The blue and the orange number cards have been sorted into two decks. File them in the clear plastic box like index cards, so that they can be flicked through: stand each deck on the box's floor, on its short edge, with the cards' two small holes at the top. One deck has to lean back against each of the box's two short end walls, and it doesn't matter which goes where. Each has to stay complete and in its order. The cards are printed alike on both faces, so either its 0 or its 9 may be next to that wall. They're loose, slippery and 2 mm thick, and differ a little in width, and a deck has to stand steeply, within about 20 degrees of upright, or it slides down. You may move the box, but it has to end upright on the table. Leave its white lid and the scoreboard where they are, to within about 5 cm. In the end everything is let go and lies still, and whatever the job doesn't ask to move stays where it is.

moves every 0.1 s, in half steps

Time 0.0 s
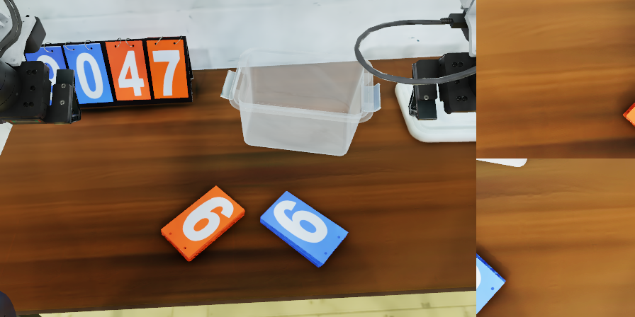C551 R565597351499588548600500501098 L431597354504589545600497497098

R492506501498502500500 L500500500500500498475
R484510501498504500500 L502502500502498496475
R464526500494510502500 L504504500503496490488
R446536504494516504500 L508506499505496484500
R436540502492522505500 L510500499509494477500
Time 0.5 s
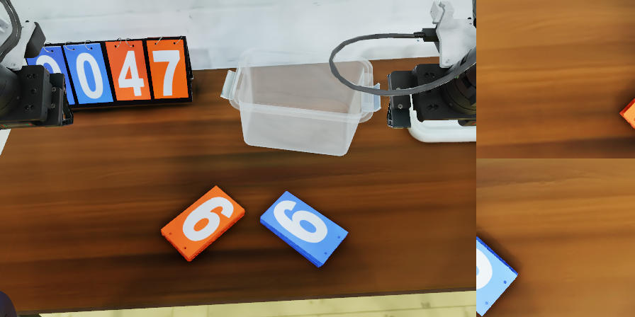C551 R560602351499590543600501500098 L430599354506590543600494498074

R438538498494528504500 L516496499510494475500
R440536500494532502500 L518494501510494473500
R464520500498528502500 L516492501509496479500
R462522503498528502500 L516494501509496477500
R452534507496528502500 L516496501511496477500
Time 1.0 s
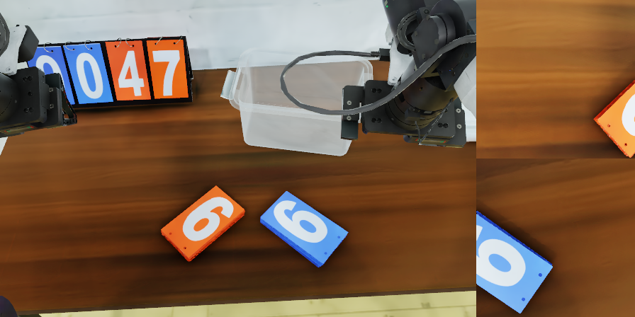C551 R546611350503593537599502488098 L432601354515587546598481503074

R436548508492528505500 L518496501512496473500
R456536507494524502500 L516492499511498479500
R456534507494526502500 L518492501511498477500
R448536507496526502500 L518492501511496477500
R434546508492526505500 L518494501510496473500
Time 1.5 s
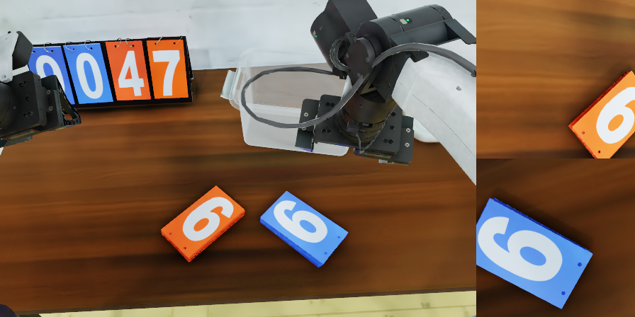C551 R534620351505595529597501477098 L433602353524584549595469506074

R454536505494524502500 L516492499509496479500
R452536505496524504500 L516492501511496477500
R444538506496524504500 L518492501511496477500
R432548507492526505500 L518494501510496473500
R450538505494522502500 L516492501511498479500
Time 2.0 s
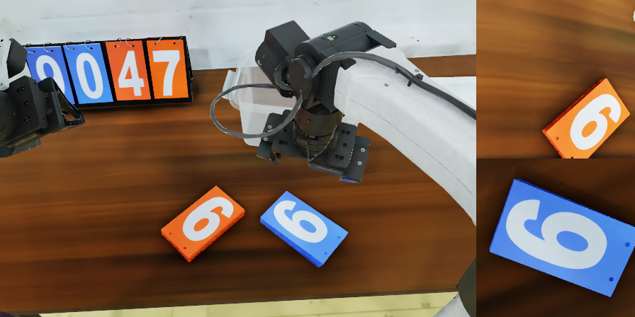C551 R522629351507597521594500465098 L434603353531579553590458509074

R448534507494522502500 L516490501511498477500
R440532508496524504500 L518490499511496477500
R427540511494524506500 L518492499512496473500
R441522512499520508500 L516490499511496477500
R437518512501520510500 L516490501511498477500
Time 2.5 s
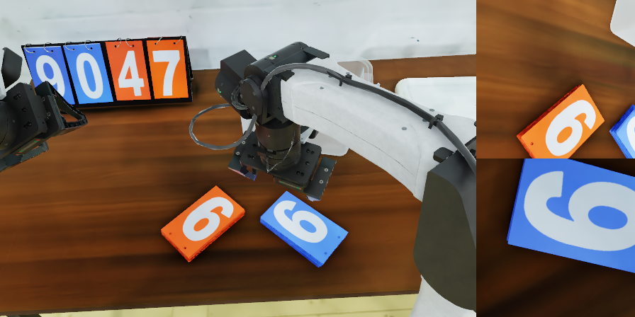C551 R514639350511599513589496456098 L435605353538574556585448512074

R427520513499522510500 L518490501511498477500
R413532514497522510500 L518492501510496473500
R433526511497518510500 L516490499509498479500
R432526509497520510500 L516488499511496477500
R425524511497522510500 L516488501511496477500
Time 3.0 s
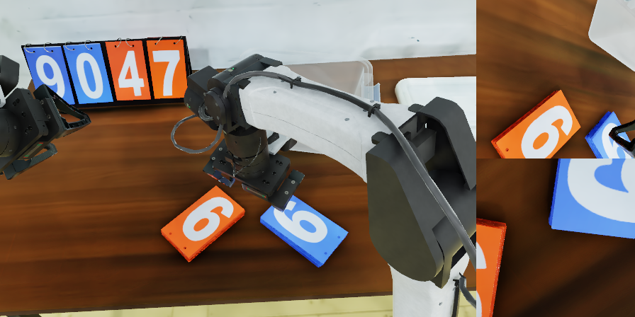C551 R503646351511599507584495446098 L437606353543568560578439513074

R413534512495522510500 L518490499510496473500
R430528507495518510500 L516490499509498477500
R434526506495518510500 L514490499509498479500
R432520509497518510500 L514488499511498481500
R430522509497516510500 L514488499509498481500
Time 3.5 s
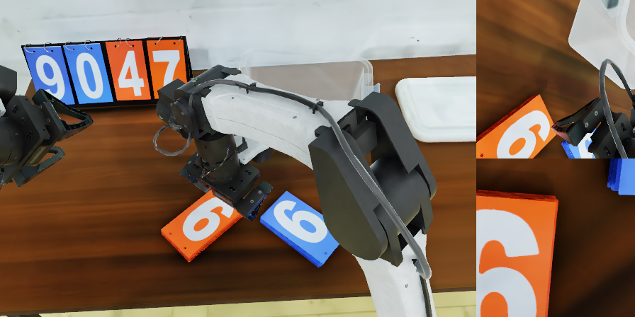C551 R490655352509600500577493436098 L438607353548560563570430514074

R438522504495514508500 L514486497509498481500
R452512503499512508500 L510486499507500485500
R458506505499510508500 L508486499507500487500
R460504505501508508500 L508486499507502489500
R460506505500506506500 L508488499507502491500
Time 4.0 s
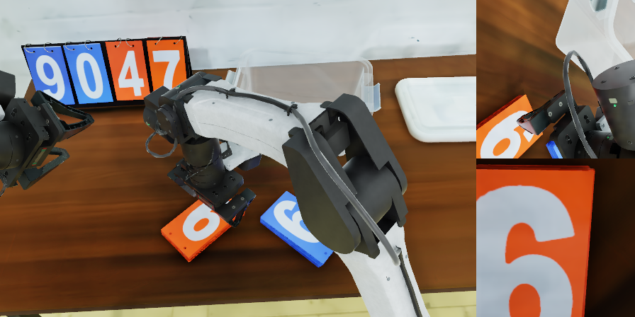C551 R484659352507600497572493431098 L439607353551557565565425515074

R464508502498504506500 L508488499508502493500
R464506502498504506500 L506488500508500493500
R466504504498504506500 L506490500506500494500
R466504504500504506500 L504494500504500494500
R468502502500504506500
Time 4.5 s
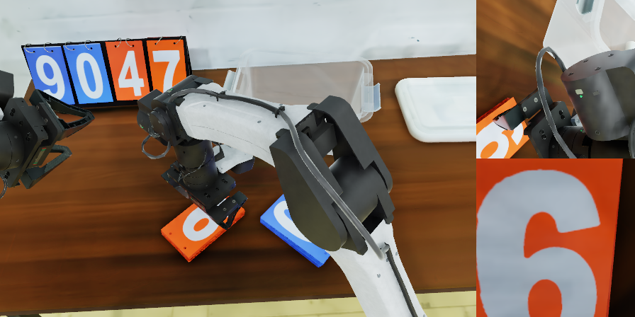C551 R481661353506600495571492430098 L440606353553553566562423512074

R474500502
R478498501
R480496503
R480496501
R482496501
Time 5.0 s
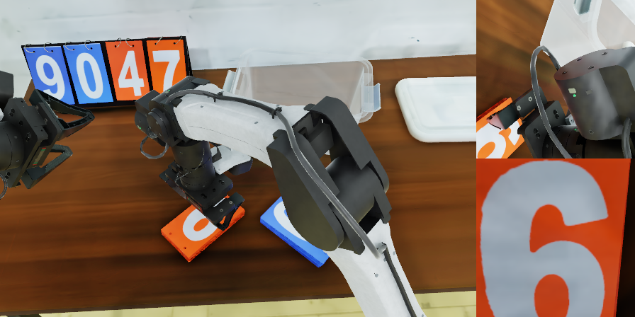C551 R480661353505600495570493429098 L440605353554552566561422512074

R484496501
R492498501
R496500502
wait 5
R500502500
hold
R500508500
R502514500
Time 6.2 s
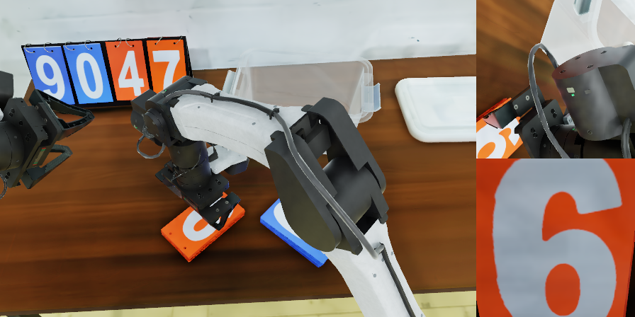C551 R478661353503600496570495429098 L440605353553552567561422512074

R502522500
R508530495
R513538491496500494500
R515542489496500494500
R513540491496500494500
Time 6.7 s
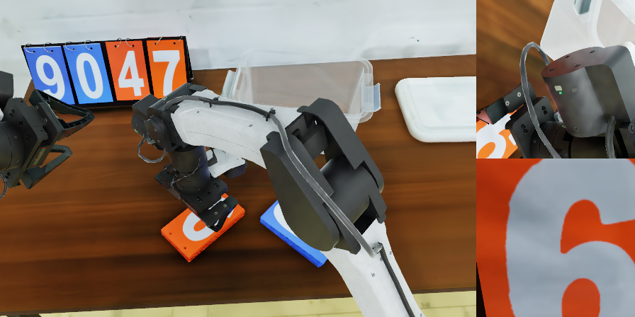C551 R477664354502600497570497429098 L440605353553552567561422512074

R515536491496500494500
R515536491496500494500
R515536491496500494500
R515540489496500494500
R515540489
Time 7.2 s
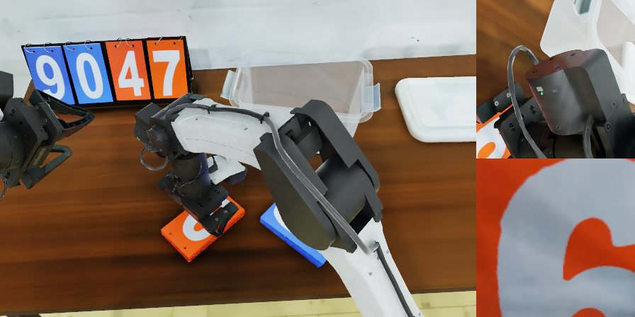C551 R477670354502600497570496429098 L440605353553552567561422512074

R517532489496500494500
R517528489
R515528489
R515530489
R517530489
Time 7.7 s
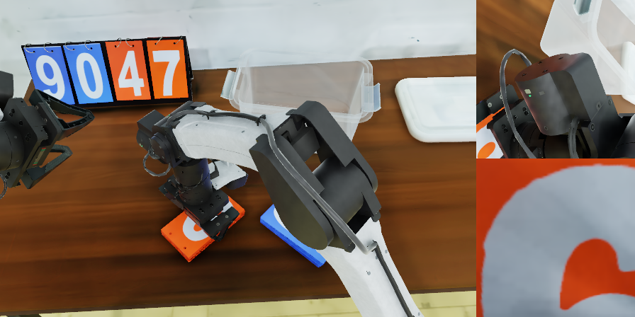C551 R477673354502600497570496429098 L440605353553552567561422512074

R517530489
R517528487
R519526487496500494500
R521526485496500494500
R523526482495500492500
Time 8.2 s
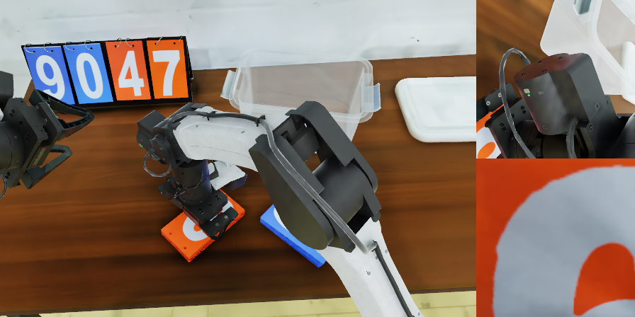C551 R476674354501600498570498429098 L440605353553552567561422512074

R523526482493500492500
R523526482493500492500
R523524482493500492500
R523524482493500492500
R523526482493500492465 L506504496
R523526482493500492465 L510508493502500498500
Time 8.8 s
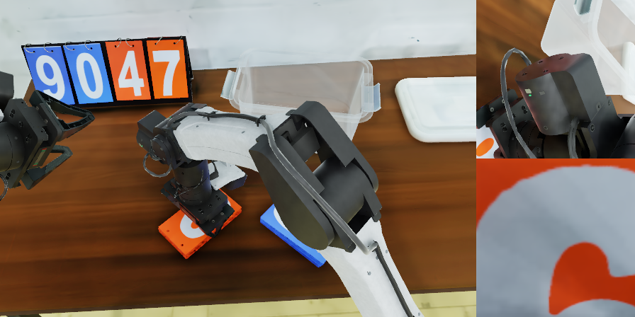C551 R476674354501600498570499429078 L440606353553552567562422511074

R525524482493500490483 L523518482501500492500
R525524482493500490489 L536526474501502488500
R523520482493500492489 L554532464501504482500
R523514482493500492489 L566534462503506478500
R523514482493500492490 L556524468501506480500
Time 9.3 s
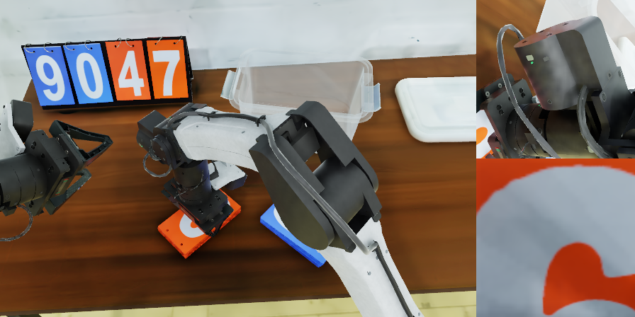C551 R476674354501600498570499429075 L447613347555547569559420509074

R519498487496500494490 L560526470497506478500
R515482489496500494490 L566528470500506476500
R513478489496500494490 L556530472494504476500
R504456500500500500490 L558532474492502474500
R493434511504500506490 L565534478494502476500
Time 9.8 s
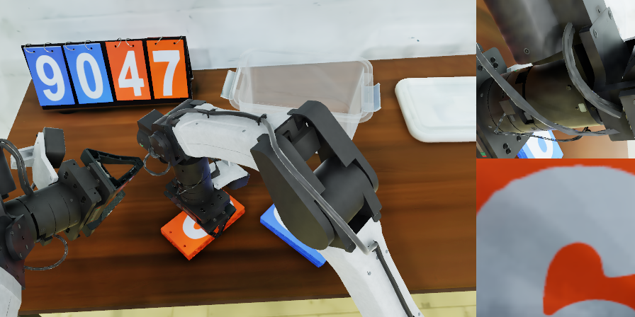C551 R478671353504600495570493429075 L459618342562537569551414500074

R493436511506500506490 L555534478491500479500
R505430514507504508490 L551538485487494479500
R521422515507508508490 L556540492489494479500
R521422517507508510490 L546536493487492481500
R538416524509514513490 L540538501485488481500
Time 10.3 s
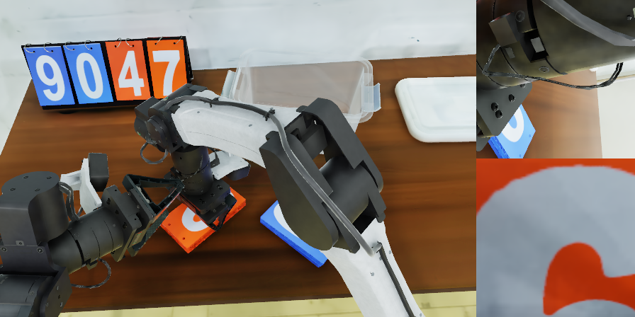C551 R479664353504600494569493428075 L472624338570529565540409497074

R560418528509520513490 L547536507489488483500
R570430521507520510490 L545536507489488485500
R583446512502520506490 L537536512487486485500
R590462504498520504490 L535532518489484487500
R598466501498522504490 L541538517489488489500
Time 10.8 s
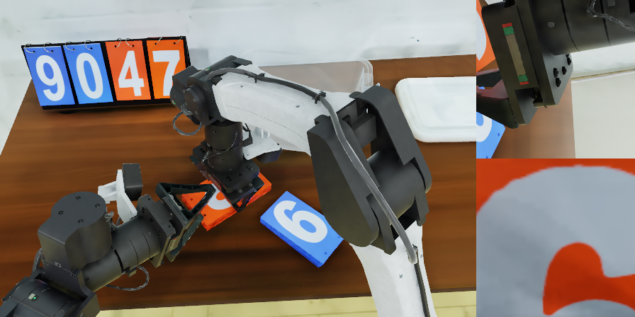C551 R492655357499600496559497419075 L484628338574520564529405495074

R576468501500518504490 L527536516487488493500
R574466499502516506490 L527536518487488493500
R582472495500518506490 L537530520493490490500
R596472494500520506490 L547536517491492491500
R576474499502516506490 L531542512488492497500
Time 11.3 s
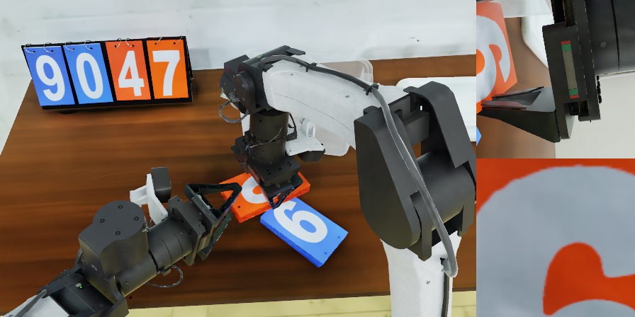C551 R508653358497600493546495412075 L494632341575514565522402497074

R572474495502514506490 L531538514490492497500
R577478489502518506490 L541528517495492490500
R589478488502522506490 L551536519493494490500
R593472486503528508490 L558548522490494495500
R591468480501532510490 L564544528491494493500
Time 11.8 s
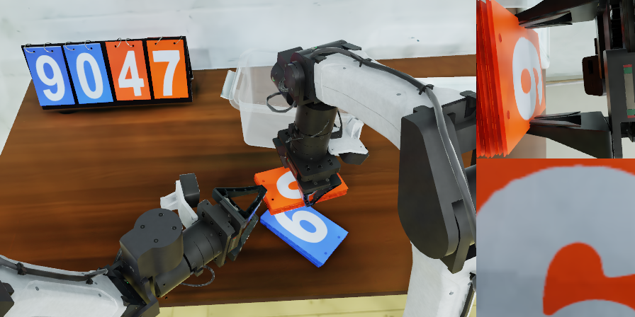C551 R523650357494600493531496405075 L504638344575510565515401498074

R567474480501526508490 L550522527495496492500
R549476479500524506490 L550510535497496492500
R536482476500522506490 L550500535499496492500
R532484474498520504490 L552500533499498492500
R527486478500518504490 L544500529
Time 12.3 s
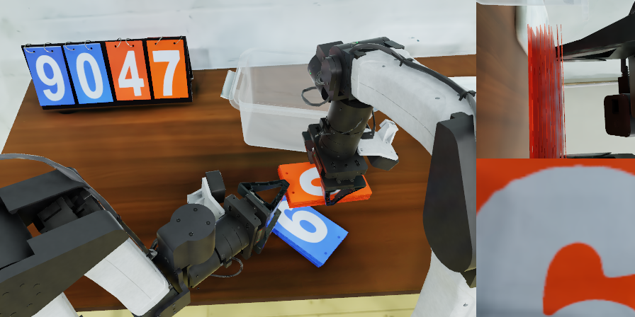C551 R531647356490599495518497402075 L513642349574508566511401500074

R519490481500512504490 L538498528
R517494481500510502490 L536498526
R515494483500510502490 L532496522
R513492483502508502490 L525496516
R513492485502506502490 L523496514
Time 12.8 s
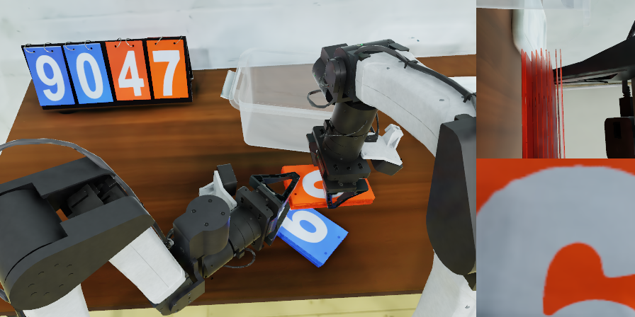C551 R532648355489599494514495401075 L517643353574508566511401500074

R513492485 L525496514
R513494487 L525500516
R513496487 L525500516
R510496493 L523500514
R506496494 L519500511
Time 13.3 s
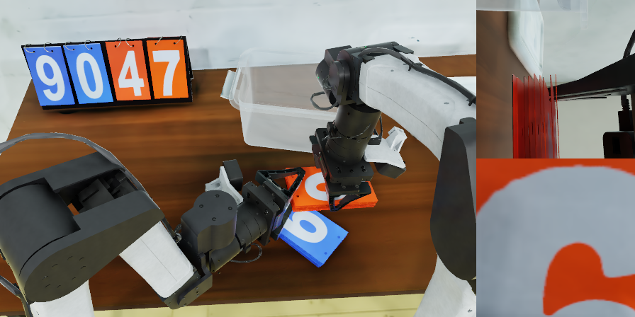C551 R533648354489599493513495401075 L519642355574507567510400499074

R506496496 L515500507
R506496496 L512502505
R506496496 L512502505
R506496496 L512502505
R502496498 L510502503
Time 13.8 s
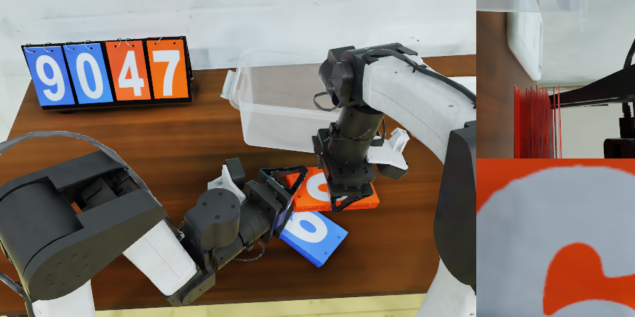C551 R533647353489599494512496401075 L520642356574507567510400500074

L508502501
hold
hold
hold
hold
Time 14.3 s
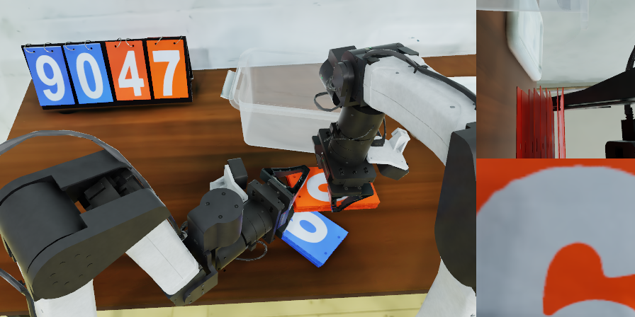C551 R533647353488599495512496401075 L521643356574507567510400500074

L502502500500500500460
L502504500500498500460
L502502500502498500460
L500498500502498500475
L500494502502500498487
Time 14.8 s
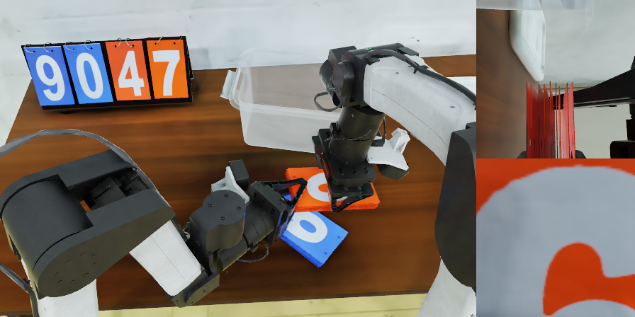C551 R534647353488599495512496401075 L521643356574507567510401500016

L498496502502500500494
L500496502502500500495
L498498502502500500495
R500500500500500500524 L500496502502500500504
R500500500500500500524 L500498500
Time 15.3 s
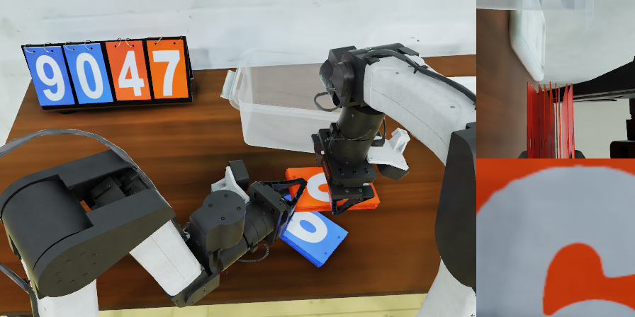C551 R534647353488599495512496401090 L521643356574507567510401500016

R500500500500500500515
hold
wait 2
R504496502
R506492502
R514480503
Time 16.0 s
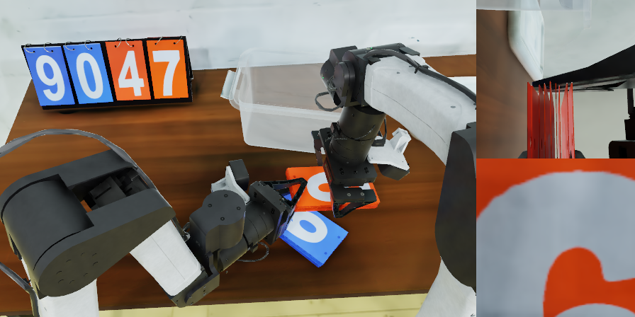C551 R534647353488599495512496401098 L521643356574507567510401499016

R520466507
R529446510
R531432516510496501500 L498500500
R531426516516494503500 L496488504500500504500
R527424512520492505500 L497476508501500508500
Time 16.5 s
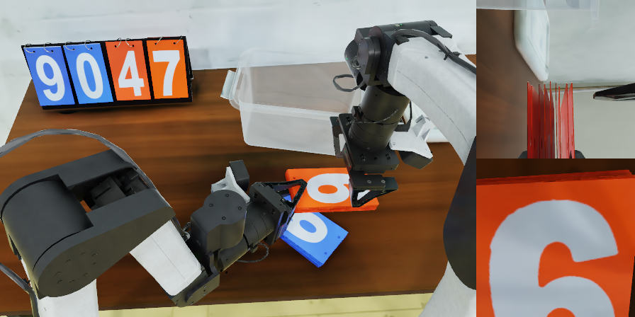C551 R540638353488599496509497400098 L521645356574511567514401501016

R523424509526492506500 L493442516505502516500
R518428505531492508500 L492402527511504517500
R514440505531492508500 L490378533515506519500
R512454505526492506500 L492376531518508523500
R510470505522492505500 L494388526518510523500
